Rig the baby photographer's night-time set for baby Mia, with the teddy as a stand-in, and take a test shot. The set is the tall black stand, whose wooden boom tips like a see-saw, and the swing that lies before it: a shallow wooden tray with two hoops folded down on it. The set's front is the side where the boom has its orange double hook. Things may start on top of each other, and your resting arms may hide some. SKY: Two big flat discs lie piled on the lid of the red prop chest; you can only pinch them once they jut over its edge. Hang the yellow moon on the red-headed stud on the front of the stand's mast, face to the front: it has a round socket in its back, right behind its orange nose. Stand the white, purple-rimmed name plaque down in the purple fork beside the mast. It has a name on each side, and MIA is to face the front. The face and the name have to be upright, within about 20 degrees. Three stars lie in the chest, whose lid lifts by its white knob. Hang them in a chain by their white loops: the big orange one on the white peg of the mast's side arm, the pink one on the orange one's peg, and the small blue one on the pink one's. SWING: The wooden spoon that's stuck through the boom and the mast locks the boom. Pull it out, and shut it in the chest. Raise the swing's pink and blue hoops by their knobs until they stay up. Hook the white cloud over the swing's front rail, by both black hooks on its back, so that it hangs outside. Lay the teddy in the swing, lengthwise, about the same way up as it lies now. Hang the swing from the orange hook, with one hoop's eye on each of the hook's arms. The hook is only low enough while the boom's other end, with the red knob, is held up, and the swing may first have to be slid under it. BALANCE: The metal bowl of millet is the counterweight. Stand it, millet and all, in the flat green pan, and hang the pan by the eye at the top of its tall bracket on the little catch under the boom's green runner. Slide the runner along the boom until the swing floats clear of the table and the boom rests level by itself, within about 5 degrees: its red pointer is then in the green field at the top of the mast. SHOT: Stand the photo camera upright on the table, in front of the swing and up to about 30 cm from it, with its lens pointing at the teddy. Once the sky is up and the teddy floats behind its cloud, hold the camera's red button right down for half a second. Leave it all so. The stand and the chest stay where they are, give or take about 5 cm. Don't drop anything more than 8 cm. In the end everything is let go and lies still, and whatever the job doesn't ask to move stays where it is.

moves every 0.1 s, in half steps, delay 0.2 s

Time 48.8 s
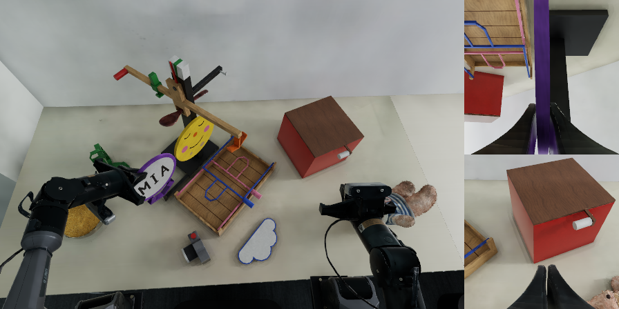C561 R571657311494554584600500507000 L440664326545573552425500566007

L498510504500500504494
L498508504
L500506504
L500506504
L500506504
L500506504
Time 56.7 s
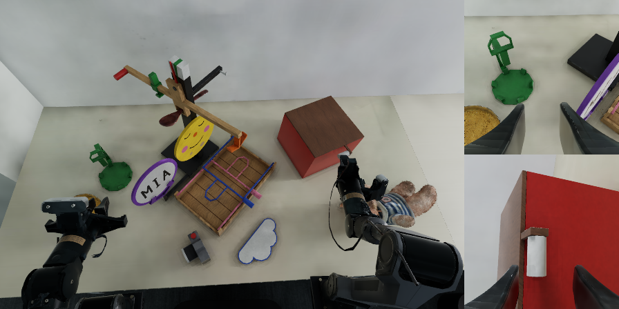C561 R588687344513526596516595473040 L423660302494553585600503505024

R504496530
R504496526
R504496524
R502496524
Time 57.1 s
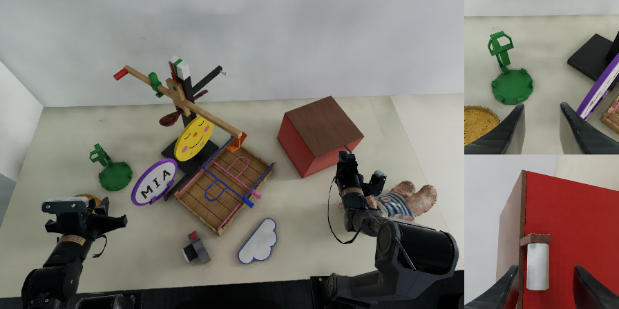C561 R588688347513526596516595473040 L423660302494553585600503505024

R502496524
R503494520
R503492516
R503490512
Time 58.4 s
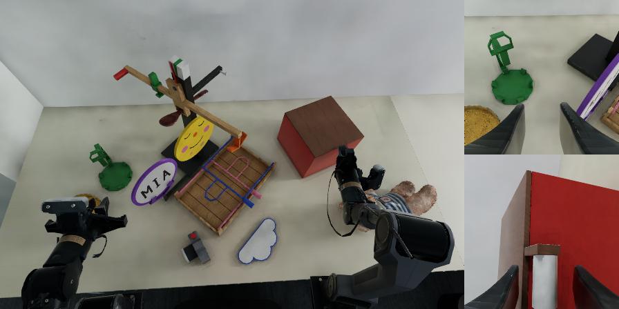C561 R589688352513524596516595474040 L423660302494553585600503505024

R500500500500498500460
R500500500500498500460
R498500500500498500476
R498502500500500500484
R498502500500500500484
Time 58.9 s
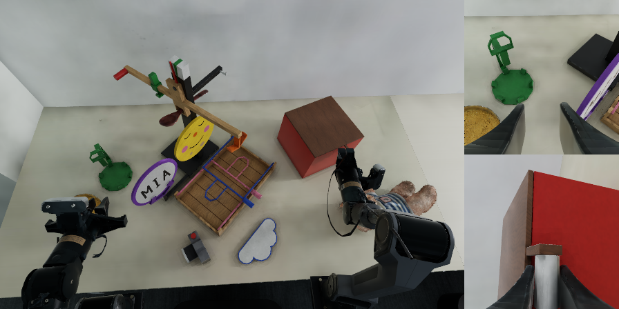C561 R589688352513524596516595474017 L423660302494553585600503505024

R498502500500498500484
R500470500504500502490
R498438502506500502490
R493406510510500505490
R491384515512498505490
R486374527516500507490
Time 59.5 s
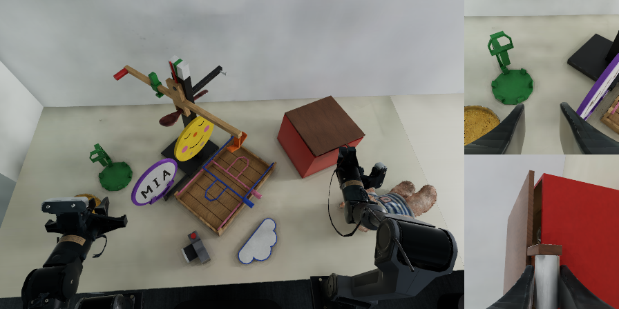C561 R589684352513524596516595475017 L423660302494553585600503505024

R484372537516500507490
R479374549518500507490
R474378556518500507490
R470390562516500507490
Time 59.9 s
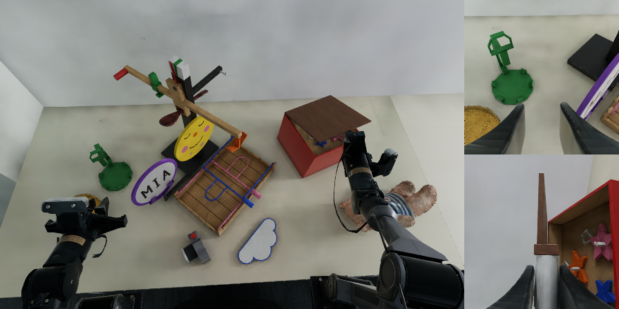C561 R587666356512518598514597480017 L423660302494553585600503505024

R468404566512500505490
R465416572510500505490
R463422578510500505490
R465436576510502505490
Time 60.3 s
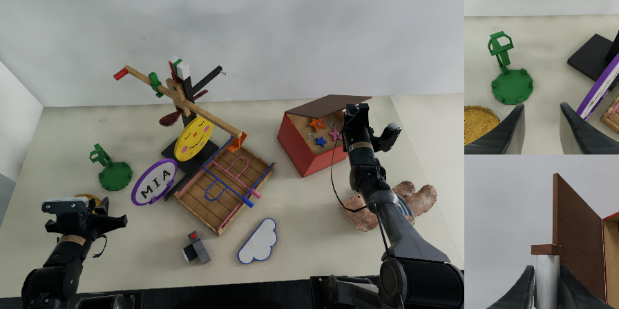C561 R582649367511509599510599490017 L423660302494553585600503505024

R467450574510502503490
R472462560508502503490
R472470562506500502490
R470474566506500502490
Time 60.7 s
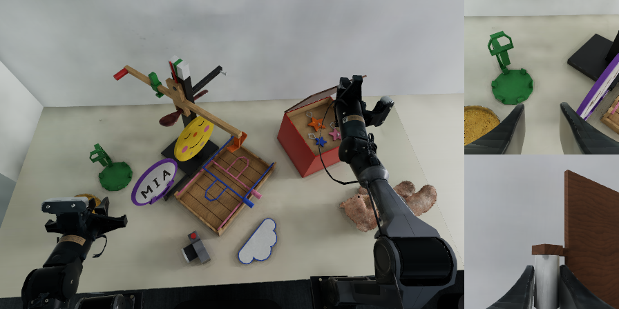C561 R576638380511503599507600496017 L423660302494553585600503505024

R470478562506500502490
R470484560506500502490
R470490556
R474492552506500502490
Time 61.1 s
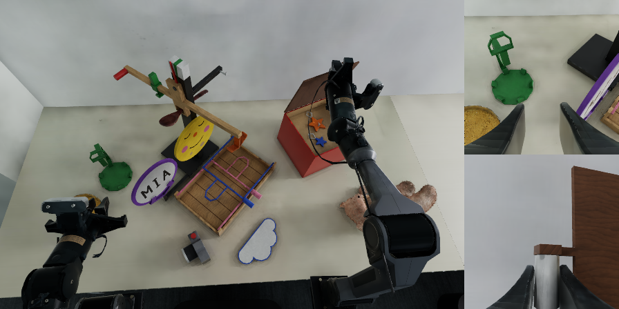C561 R571634392511499599505600500017 L423660302494553585600503505024

R482496537
R484498531
R484500527502500500490
R484500525
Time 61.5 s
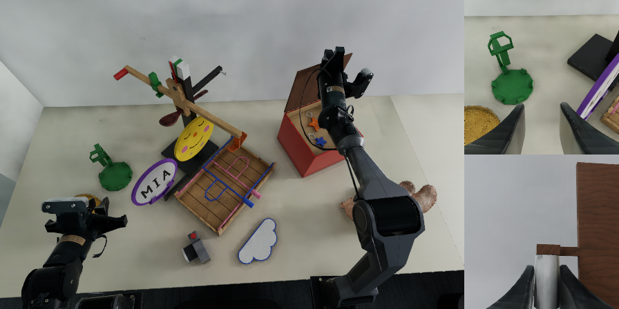C561 R568633400511496599503600503017 L423660302494553585600503505024

R489502515
R491502513
R491502513502500500490
R491502515
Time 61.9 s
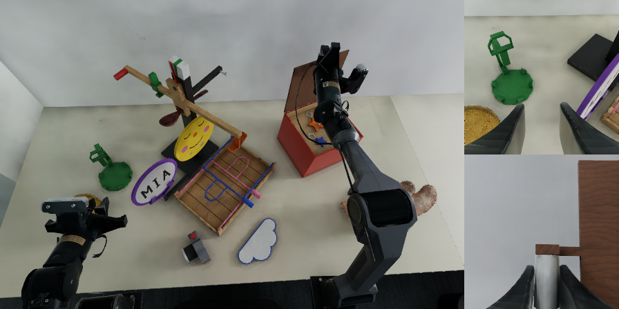C561 R566633404511495599503600504017 L423660302494553585600503505024

R491502515
R489502515
R491502509
R494502506
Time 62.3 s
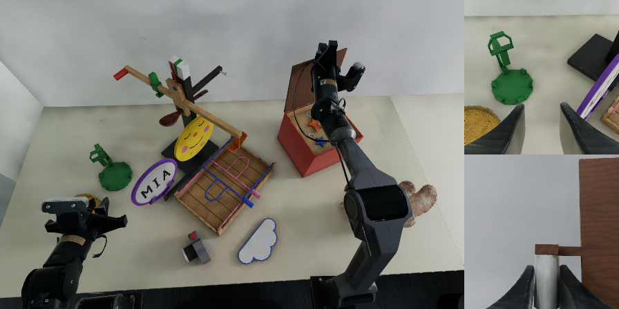C561 R565633406511494599502600506017 L423660302494553585600503505024

R496502502
R496502500
R496502500
R494502500
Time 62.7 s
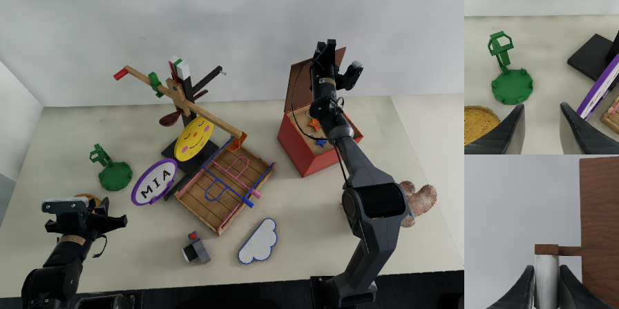C561 R564634407512494599502600506017 L423660302494553585600503505024

R496502500
hold
R498502500500500500520
R498502500500500500520
R500500500500500500514
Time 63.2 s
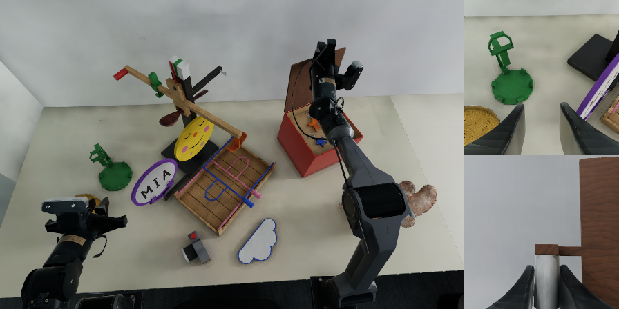C561 R564634407512494599502600506019 L423660302494553585600503505024

hold
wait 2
R497504478
R495504456
R494504437494496494540
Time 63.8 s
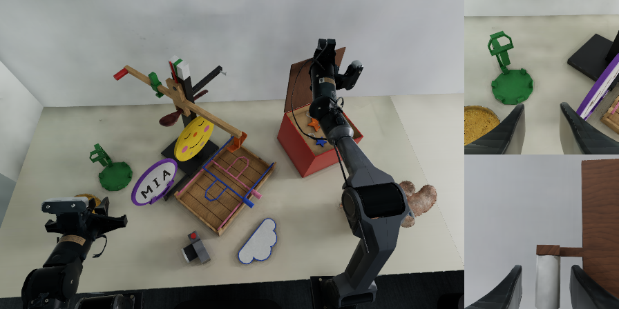C561 R564634407512494599503600506035 L423660302494553585600503505024

R493502431491492485540
R497498432486488473527
R500496434480484463508
R504504444475480452500
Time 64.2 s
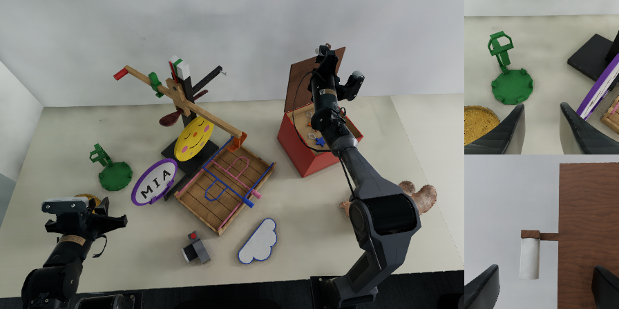C561 R563637398509499600507600500073 L423660302494553585600503505024

R513514453471478448500
R516526463468476446500
R516534469468474446500
R518542475468470446500
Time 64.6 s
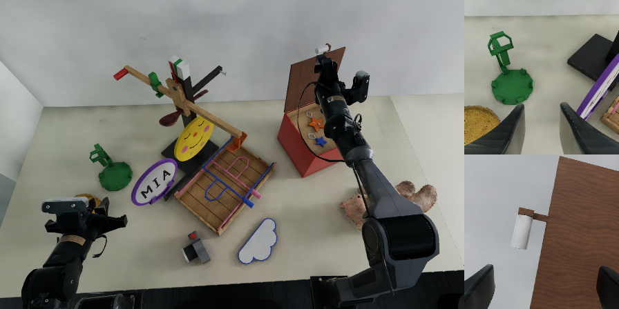C561 R564638389498513599531594488078 L423660302494553585600503505024

R517538481470468446500
R517534485473466450500
R519540489473466452500
R520552493473462450500
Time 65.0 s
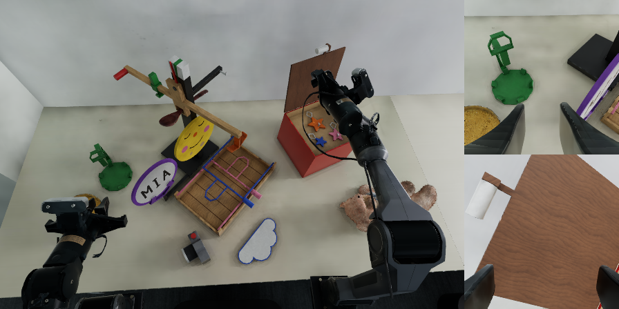C561 R566646385487535593560577479078 L423660302494553585600503505024

R522558495471460450500
R522558497473458452500
R524558498473458454500
R524560500475456454500
